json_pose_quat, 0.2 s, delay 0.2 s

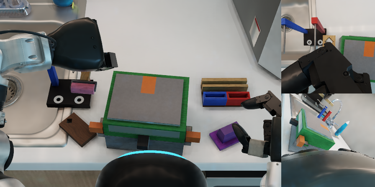R 298 -164 130, 54 83 -13, 69 -35 64, 33, tips -43 64 121, -40 104 116, -61 44 48. L 360 124 197, 27 7 -96, -1 -100 -7, 14, tips 37 79 120, 38 98 115, 60 45 48. Camera -114 -2 757, 59 3 -81, 4 -100 -2
{"right": {"position": [0.298, -0.164, 0.130], "rotation": [0.095, -0.499, -0.563, -0.652], "gripper": 0.033, "thumb": [-0.043, 0.064, 0.121], "index": [-0.040, 0.104, 0.116], "middle": [-0.061, 0.044, 0.048]}, "left": {"position": [0.360, 0.124, 0.197], "rotation": [0.035, -0.990, 0.009, -0.137], "gripper": 0.014, "thumb": [0.037, 0.079, 0.120], "index": [0.038, 0.098, 0.115], "middle": [0.060, 0.045, 0.048]}}

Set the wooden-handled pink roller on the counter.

{"right": {"position": [0.289, -0.152, 0.132], "rotation": [0.008, -0.497, -0.584, -0.642], "gripper": 0.029, "thumb": [-0.043, 0.063, 0.121]}, "left": {"position": [0.344, 0.183, 0.205], "rotation": [0.062, -0.977, -0.146, -0.139], "gripper": 0.000}}
